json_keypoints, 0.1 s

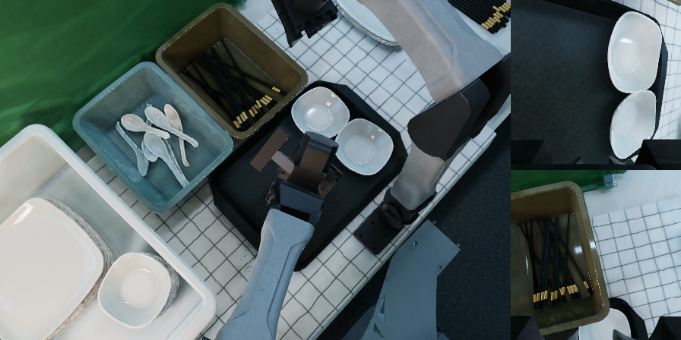R 379 -349 219, 37 -9 -93, -24 -97 -1, 39. L 158 -233 80, 14 -56 -82, 1 -82 57, 30. Camera 149 3 778, 18 -19 -97, -70 -71 1
{"right": {"points": [335.3, -339.1, 329.8, 386.6, -320.8, 218.9, 372.4, -378.1, 218.6]}, "left": {"points": [141.1, -166.3, 178.3, 158.7, -254.0, 94.4, 158.0, -212.4, 66.0]}}

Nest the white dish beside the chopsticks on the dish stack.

{"right": {"points": [335.2, -339.0, 329.8, 386.6, -321.2, 218.9, 372.6, -377.7, 218.6]}, "left": {"points": [133.1, -186.0, 173.6, 147.2, -279.3, 95.2, 143.9, -239.4, 63.7]}}
